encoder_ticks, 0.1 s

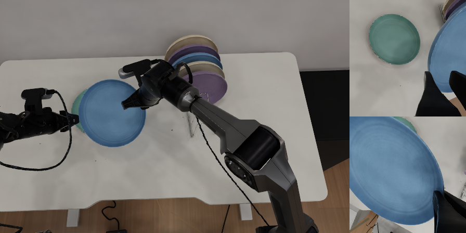R joints 42 122 -108 1 58 17, 376 49 236, 21 26 -94, 43 -89 -15, 3. L joints 9 82 -45 -47 41 44, 327 253 244, 43 -41 -80, -15 -91 39, 29. Camera -9 -33 994, 41 -1 -91, -4 -100 -1
2530,3437,825,2061,2704,2239,3,2151,2981,1533,1516,2513,2547,29

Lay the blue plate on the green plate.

2530,3437,825,2061,2703,2239,0,2115,3053,1528,1462,2451,2604,30
